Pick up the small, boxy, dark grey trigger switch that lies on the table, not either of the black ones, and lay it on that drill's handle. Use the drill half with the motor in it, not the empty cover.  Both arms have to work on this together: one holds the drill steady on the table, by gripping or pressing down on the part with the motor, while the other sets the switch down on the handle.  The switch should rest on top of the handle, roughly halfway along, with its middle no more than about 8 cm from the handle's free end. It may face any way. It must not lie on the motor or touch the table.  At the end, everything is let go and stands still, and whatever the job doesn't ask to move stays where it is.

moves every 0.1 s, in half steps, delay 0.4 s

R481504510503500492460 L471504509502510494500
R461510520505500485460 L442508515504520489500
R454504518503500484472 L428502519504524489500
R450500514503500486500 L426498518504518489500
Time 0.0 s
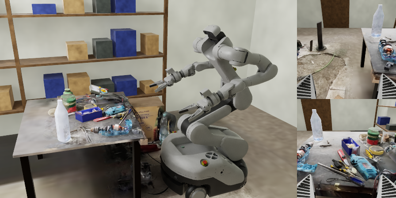C521 R509669756412537472470500595119e666617786 L553672631413540471468499595119e705615682

R447500517505500487500 L424498518502514488500
R445498517505500487500e345632507 L420496516502514488500
R459494507501500490500e380588511 L442492509500510494500
R456492512503500491500 L442490507500506494500
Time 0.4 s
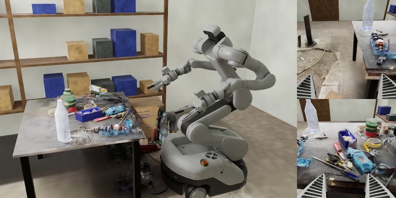C521 R502672761416548474470500595073e656632787 L544675634414549483479498598119e698629672

R452500521505500487500 L435502515502508488500
R444502527507500486500 L426500512501510492500e400510361
R460502528508500488500e383484635 L453498501499504491500e433478360
R467500533508502488500e403478612 L471500492500500489500e448468376
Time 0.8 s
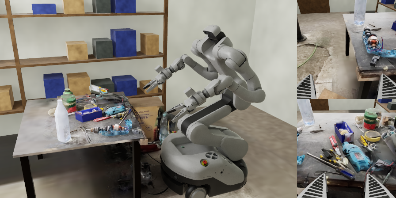C521 R495673764422557475470501595072e633653789 L532676637418556490487498599119e678649657

R454498539509502486500e384472601 L455502495499502485500e410468369
R442500543510502484500e373460597 L433502498500504483500e369470371
R433500546510502482500e377442597 L415500500500504481500e342470383
R451496531508502490500 L429496490498502487500e376464408
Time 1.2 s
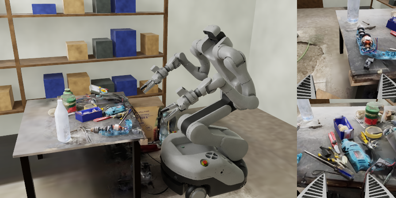C521 R489675764426562475469502595072e613656803 L522677641420559496492496600119e662653641

R458500523507502492500 L425492484498500489500e395390364
R457508521505500485500e433424563 L422494492498500489500
R445504529506500483500e422402570 L421494477496496486500e385330381
R465506522506500489500 L437480467496496494500e420382432
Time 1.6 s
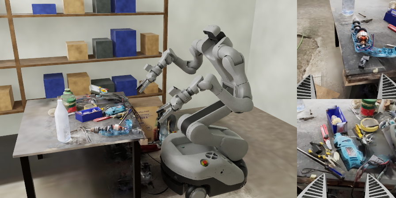C521 R481676771434572478470501595072e593648820 L513679645426567500495494600119e646647623

R465506522506500489500 L429468462494494498500
R460508518506500483500e436412531 L430490501501498492500
R446502528508502484500e426392529 L411476494501496492500
R460500522506500489500 L429470492e424440494
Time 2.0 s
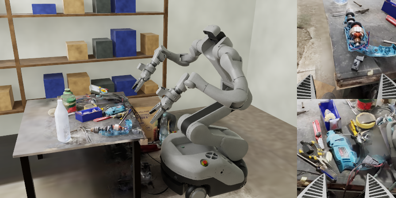C521 R472677775441578481471501596072e579635831 L501682649434575503496493600119e624625602

R460498522505500491500 L424464492500496500500
R457506521505500485500 L426488510503498491500
R443498529507502486500 L420490516504500489500
R446480528506502496500e443472482 L437480510
